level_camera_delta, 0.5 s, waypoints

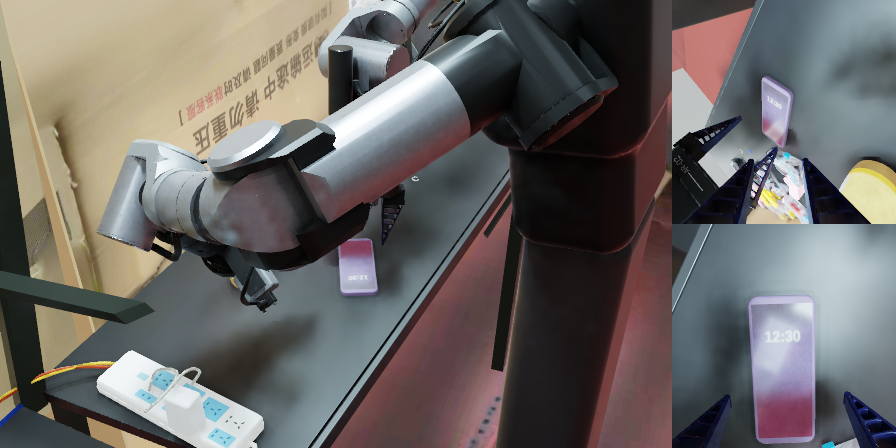R 28 865 1146, 0 97 -25, -100 -1 -4, 81. L -70 799 1017, 59 71 40, -73 67 -12, 36. Camera 919, 0 59 81, 100 0 0

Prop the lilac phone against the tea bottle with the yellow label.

R502542497500500499501 L500499500500500500499
